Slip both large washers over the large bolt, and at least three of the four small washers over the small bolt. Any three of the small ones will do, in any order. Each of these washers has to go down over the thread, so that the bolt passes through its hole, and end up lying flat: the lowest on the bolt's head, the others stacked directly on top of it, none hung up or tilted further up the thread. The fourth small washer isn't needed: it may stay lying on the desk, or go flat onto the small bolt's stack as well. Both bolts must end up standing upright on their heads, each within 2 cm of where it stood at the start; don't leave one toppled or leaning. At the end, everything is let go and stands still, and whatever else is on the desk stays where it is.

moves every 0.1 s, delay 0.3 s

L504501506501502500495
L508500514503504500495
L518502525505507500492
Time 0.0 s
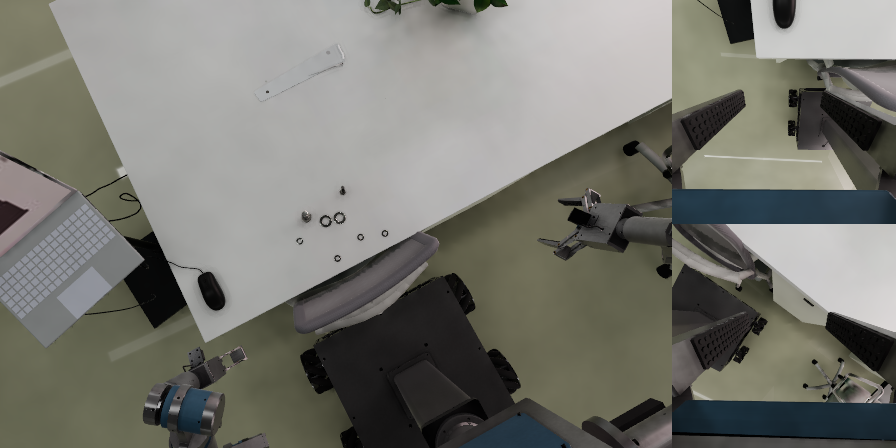C582 R622749290485597521545488588093e678725271 L433760207499600500588501547092e438729159

L525504534506510500492e499496505
L532505542507512500492e500495507
L535506546508514500492
L537506549509515499492
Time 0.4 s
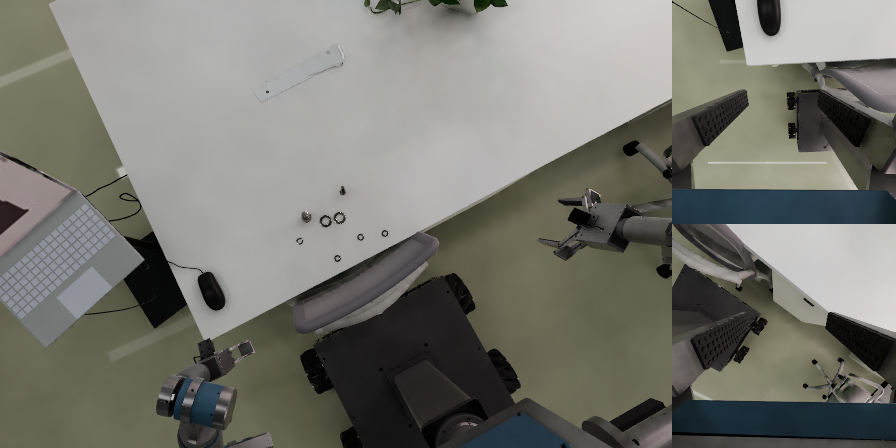C582 R622749290485597521545488588093e678725271 L439762214499600503592500540085e440729161

L537505549509515499492
L538505548509514500492
L538506548508514500492
L537506549508515500492
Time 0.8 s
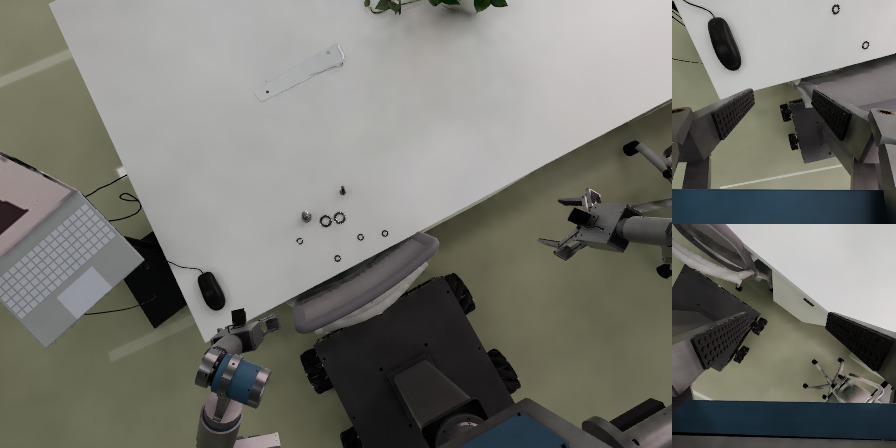C582 R622749290485597521545488588093e678725271 L451765230501599512597497523074e441729165

L537504549509514500492
L537504549509514499492
L537505549508514499492
L538505548508514500492
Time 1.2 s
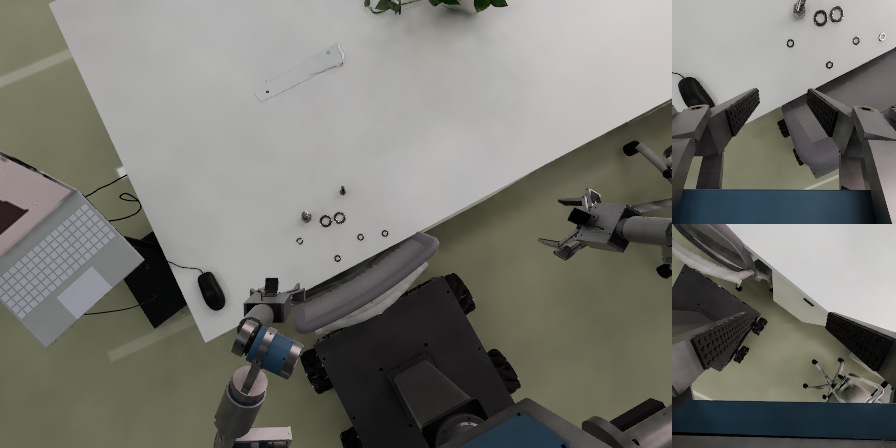C582 R622749290485597521545488588093e678725271 L469770253505597524600496498061e447727172

L538504548509515500492
L535504545509514499492
L533505542509514499495
L531509540505508500500
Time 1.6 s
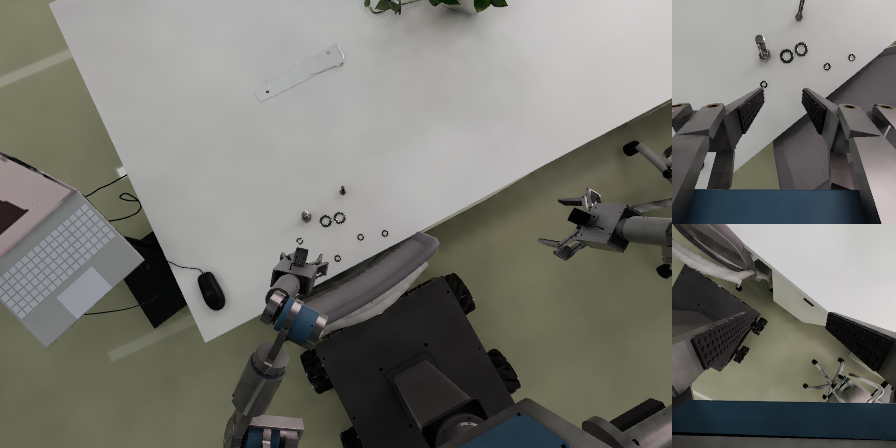C582 R622749290485597521545488588093e678725271 L484774273511594533597497477049e454725178

L529512539
L521507529
L513503518e503485511
L506500510e496490506
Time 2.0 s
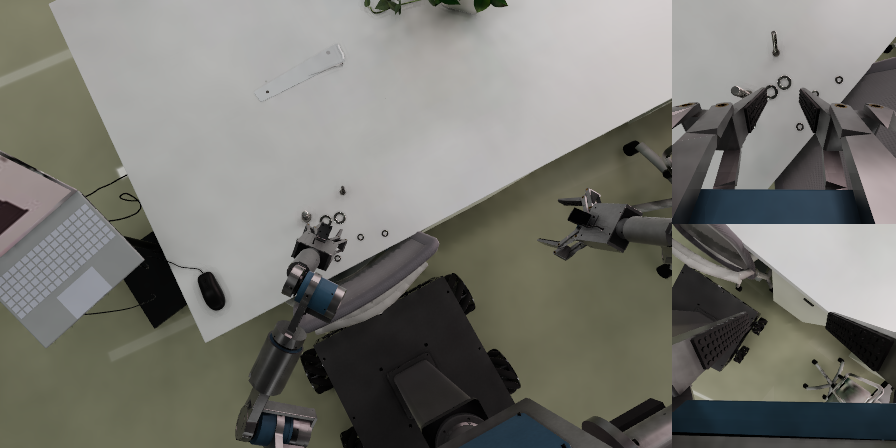C582 R622749290485597521545488588093e678725271 L497779290516591538593499463043e460722185

L501497505
L500496503
L500496502
L500496502
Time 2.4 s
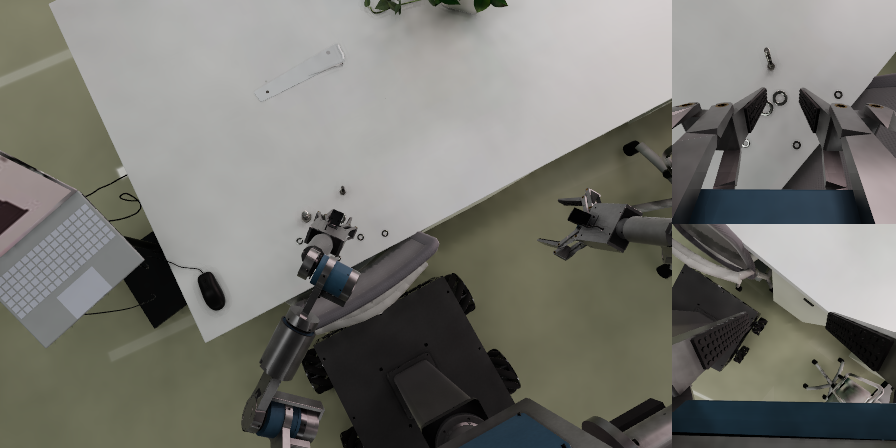C582 R622749290485597521545488588093e678725271 L502781297516591539593500462043e464717190

L500498502
L500498501
hold
hold
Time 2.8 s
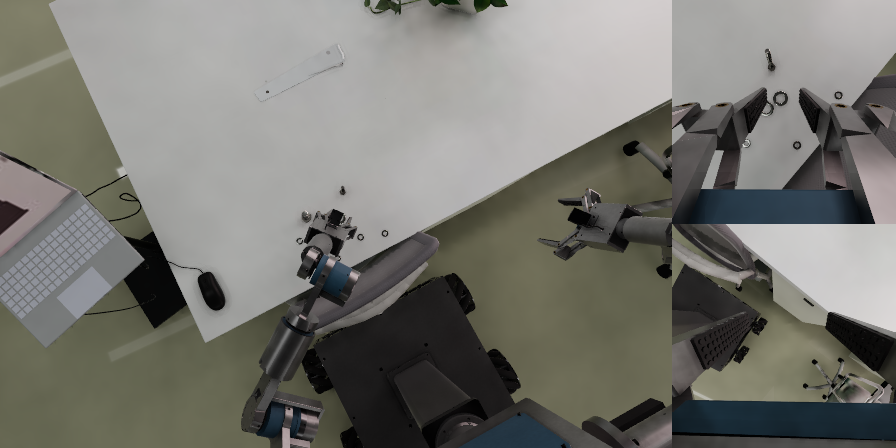C582 R622749290485597521545488588093e678725271 L501781297516591539593500462043e464717190

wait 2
L499507502
L497514503
L494525505
L493534506
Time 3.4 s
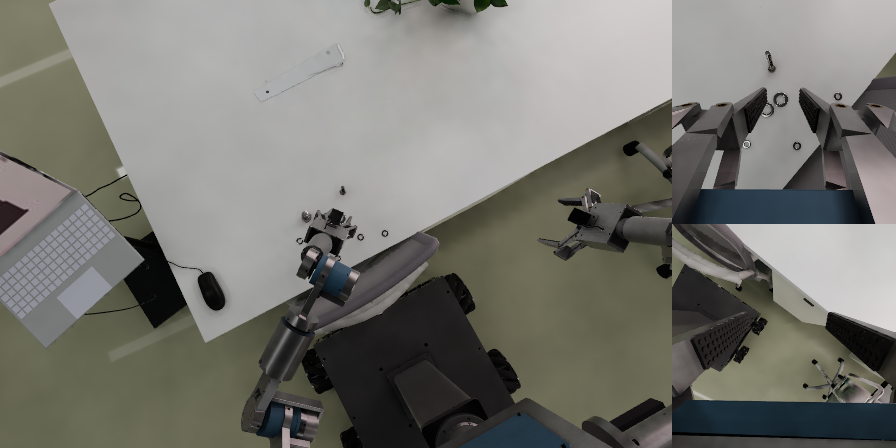C582 R622749290485597521545488588093e678725271 L501781298516590540593500462043e464717190

L500532505e501501500
L507527504e504500501
L506517503
L504510501
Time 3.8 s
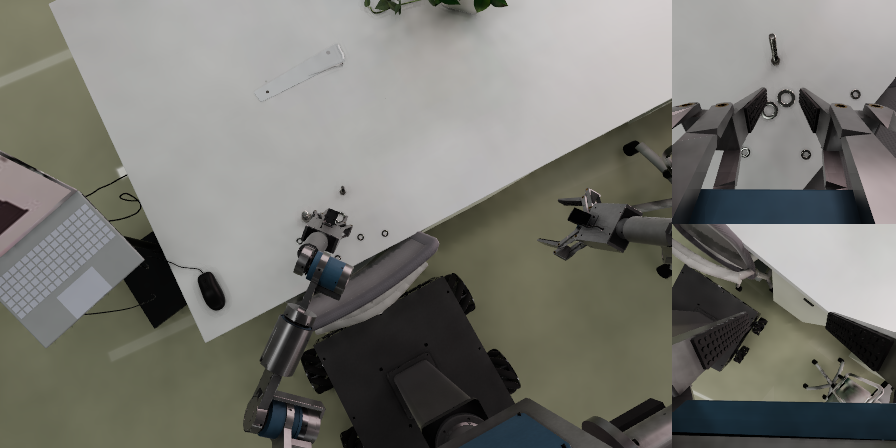C582 R622749290485597521545488588093e678725271 L499792299516591539593500462043e465718189

L502504500
hold
hold
hold
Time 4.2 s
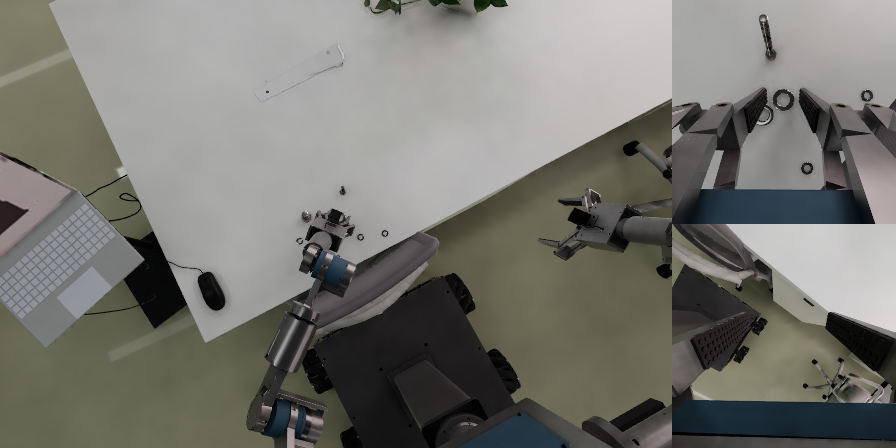C582 R622749290485597521545488588093e678725271 L501798300516590539593500463043e466718190

L501505502500500500495
L502509503500500500495
L501509503500500500492
L500507502500500500492
L500504501500500500494
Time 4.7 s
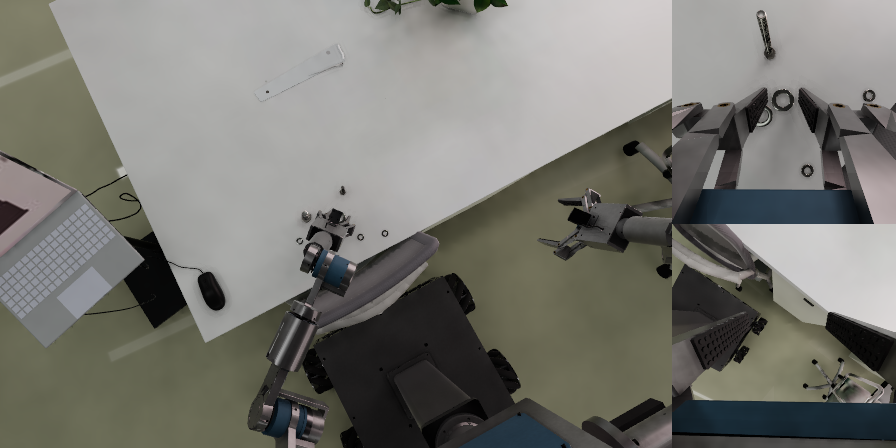C582 R622749290485597521545488588093e678725271 L501800301516590539593500463040e467718190

hold
hold
hold
L500499500500500500507
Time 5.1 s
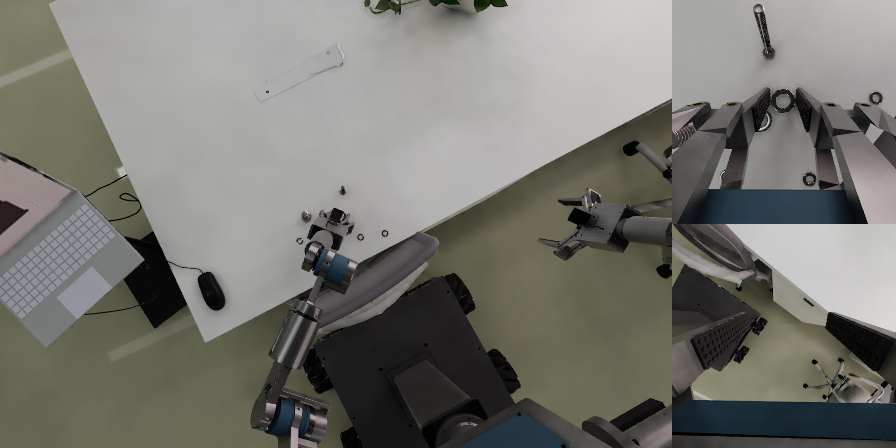C582 R622749290485597521545488588093e678725271 L502802302516590540593500462034e468718190

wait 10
L500500500500500500514
L501500500500500500509
L500500500500500500505
hold
hold
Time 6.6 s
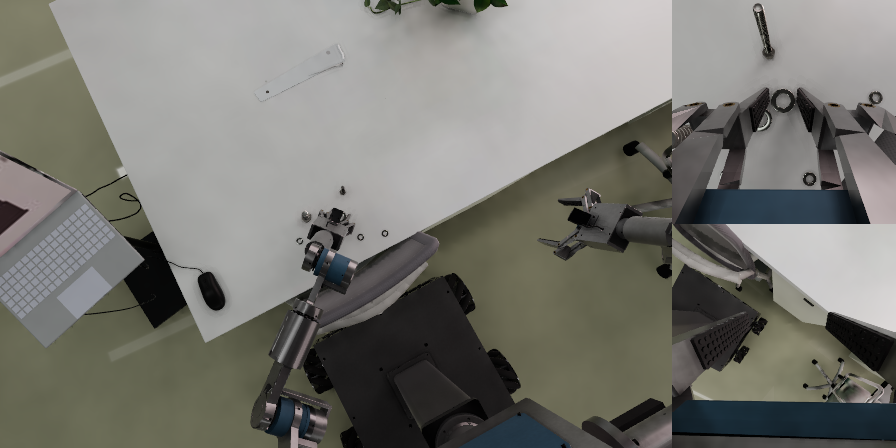C582 R622749290485597521545488588093e678725271 L502802302516590540593500462040e468718190

hold
L500495500
L500490500
L499487497
L497485494
L498493495
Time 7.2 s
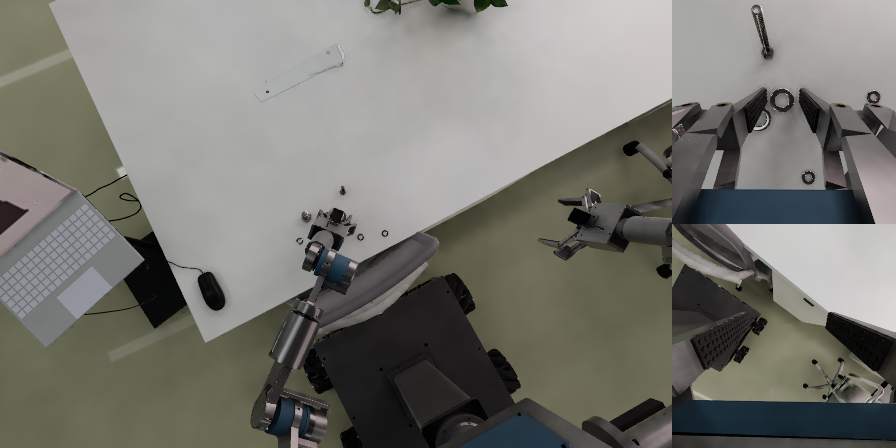C582 R622749290485597521545488588093e678725271 L502801302516590540592500462043e468718190

L499502499
L500506501
L501507502
L501504501
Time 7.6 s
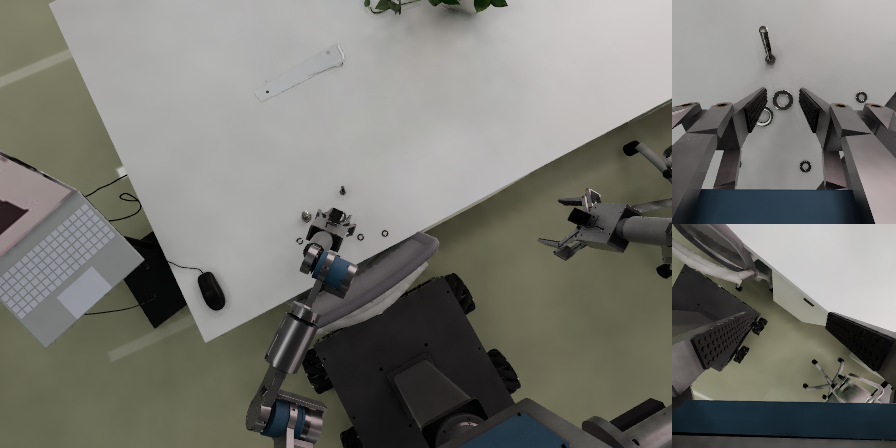C582 R622749290485597521545488588093e678725271 L502796301516590540592500462043e466718189

hold
hold
hold
L501503503500500500495
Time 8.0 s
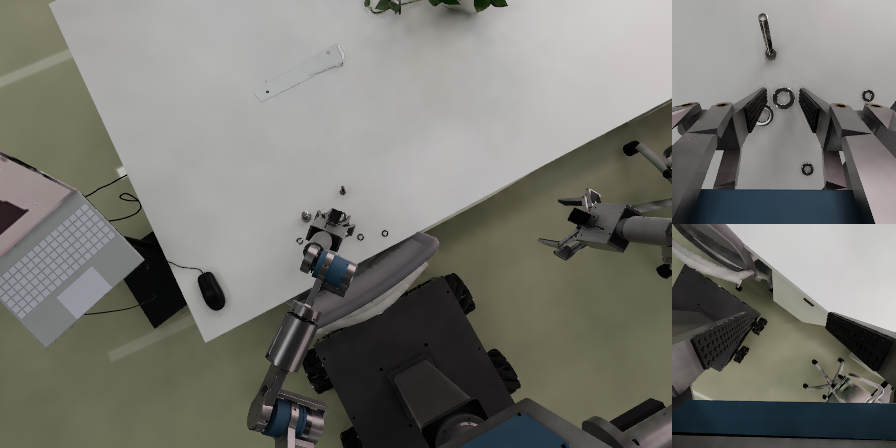C582 R622749290485597521545488588093e678725271 L501799301516590539593500463043e467718190

L502505506500500500495
L502507505500500500492
L502508502500500500492
L501505500500500500494
hold
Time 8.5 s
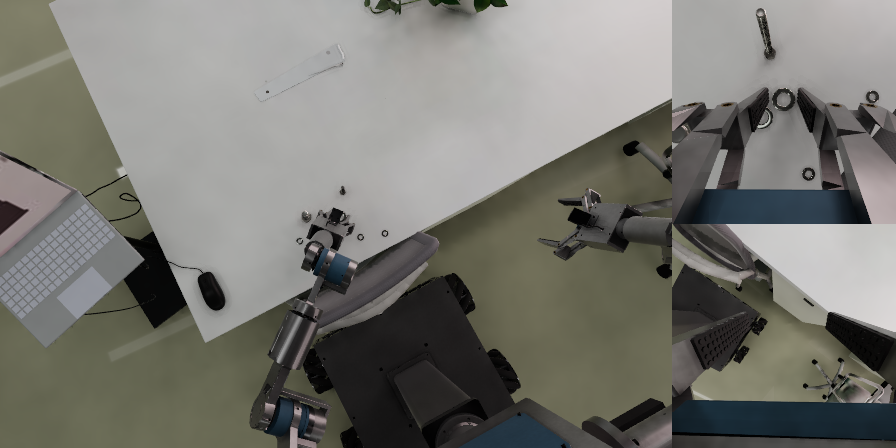C582 R622749290485597521545488588093e678725271 L501801302516591539593500462038e468718190

hold
hold
L500500500500500500495
L500500500500500500495
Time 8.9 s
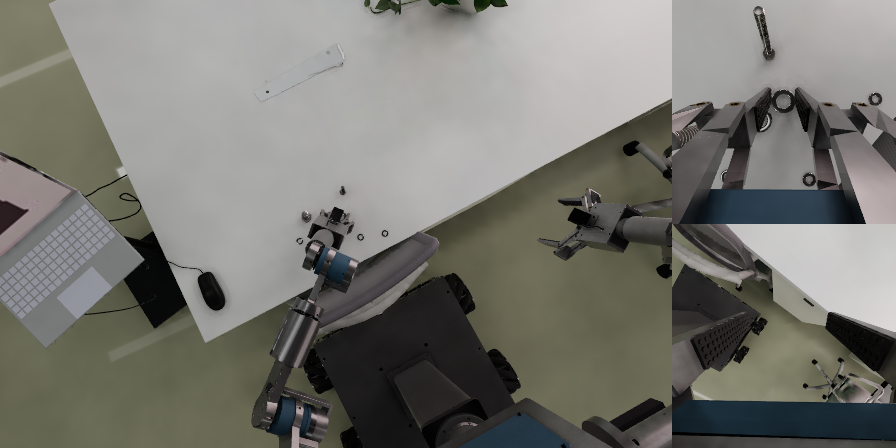C582 R622749290485597521545488588093e678725271 L502802302516590540593500463031e469717191

L500500500500500500492
L499500500500500500492
L500500500500500500495
L500500500500500500495
L500500500500500500506
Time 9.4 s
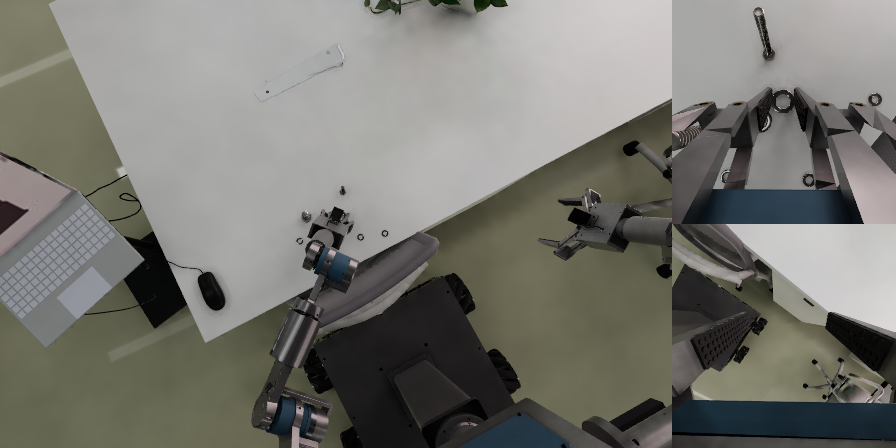C582 R622749290485597521545488588093e678725271 L502802302516590540593500462028e469717191

hold
hold
hold
L500493500
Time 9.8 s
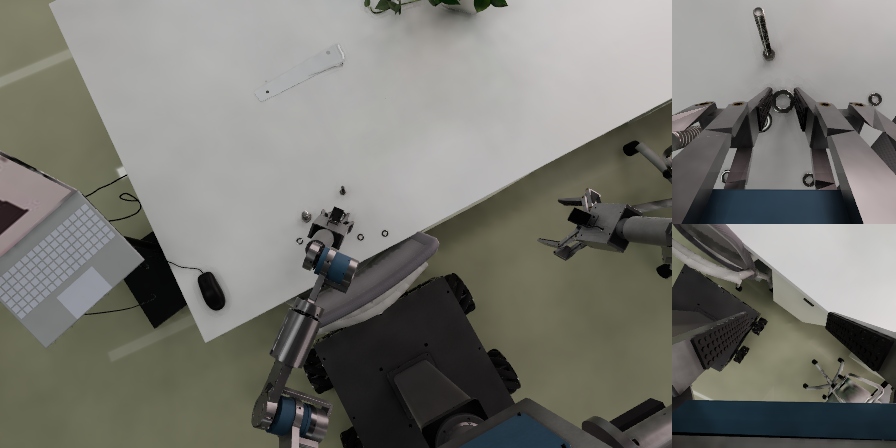C582 R622749290485597521545488588093e678725271 L502802302516590540593500462028e469717191

L500485500
L494470500
L487459499
L478461498504492499500
L472467497507484498500
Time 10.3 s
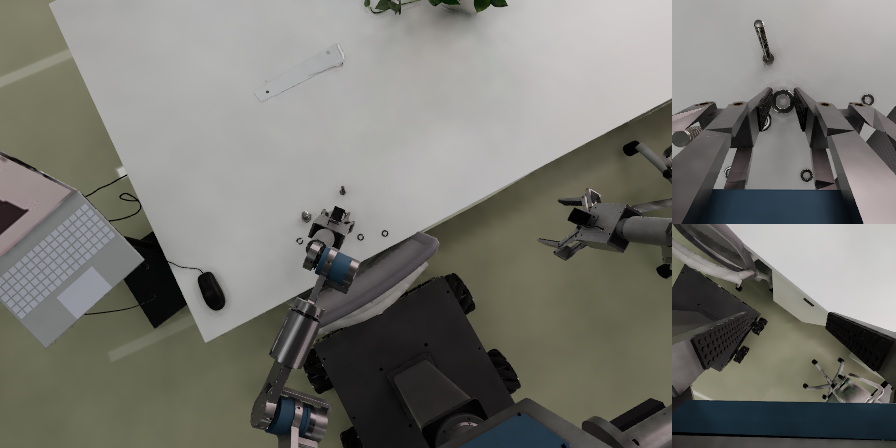C582 R622749290485597521545488588093e678725271 L502799302516590540592500462028e468717191

L464474493509482499500
L459475493509481499500
L460480493508483499500
L465482494507485499500
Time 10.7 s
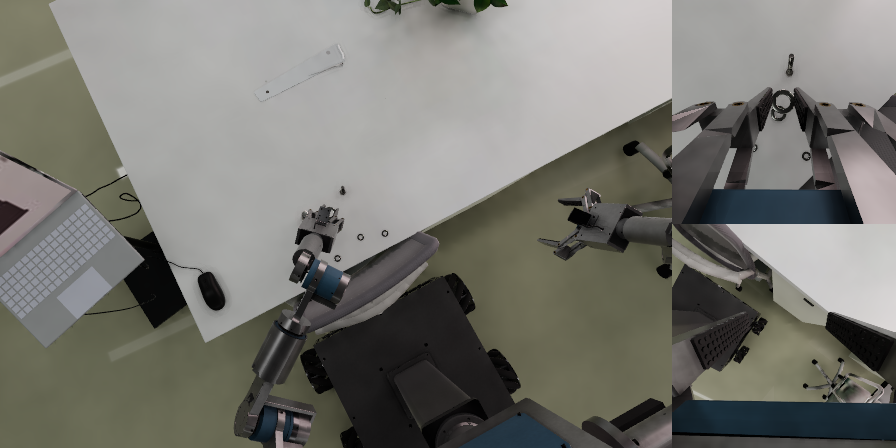C582 R622749290485597521545488588093e678725271 L493781301511587548597500477028e459719186

L478493496504490499500
L489501499502495500500
L499513501
L506522503
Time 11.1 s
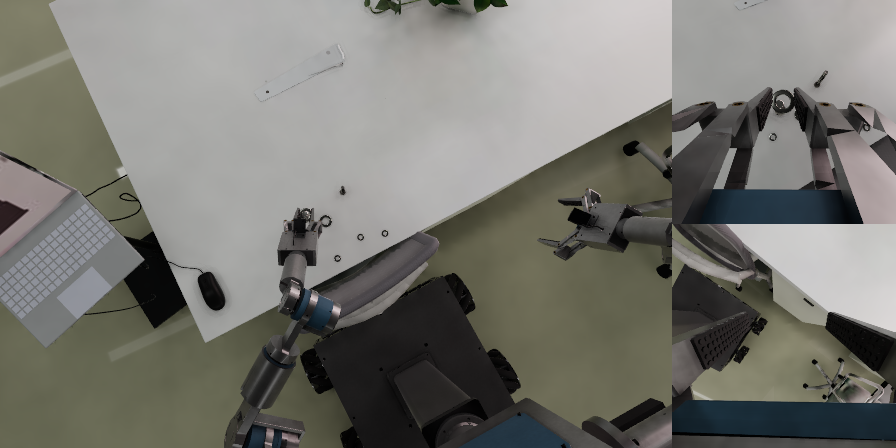C582 R622749290485597521545488588093e678725271 L478773298500581559600500501028e453727177

L506519502
L504511502
L502505501
hold
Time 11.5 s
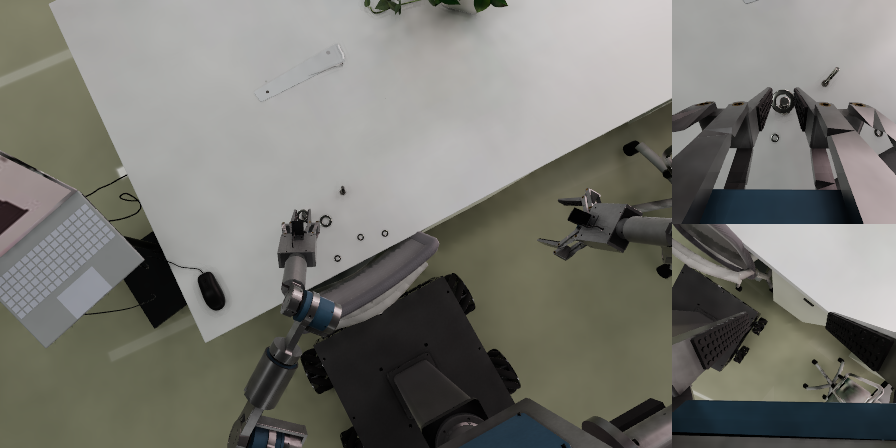C582 R622749290485597521545488588093e678725271 L477779299498580559600500504028e454729175

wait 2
L499502503
L498504506
L498507505
L499509503
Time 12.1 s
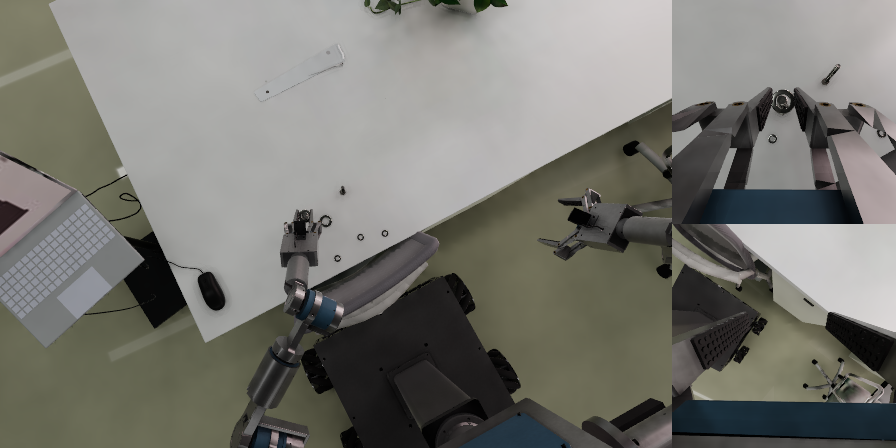C582 R622749290485597521545488588093e678725271 L478780299497580560600500504028e455730175

L499508502
L500507502
L500507502
L500507501
